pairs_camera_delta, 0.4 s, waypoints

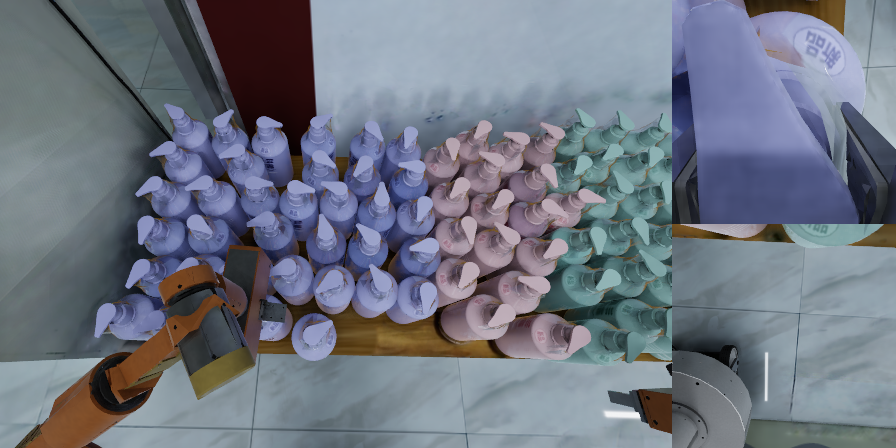R 464 257 468, -6 34 94, 100 0 7, 84. L -132 155 541, -1 36 93, -8 93 -36, 32. Camera 750, 2 -36 -93

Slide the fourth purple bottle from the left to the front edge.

R: position x=+0 y=+0 z=+0 rotation rx=-0.1 ry=+0.0 rz=-0.1 | L: position x=+9 y=+18 z=-15 rotation rx=-0.3 ry=-3.1 rz=-6.7 grip=-8
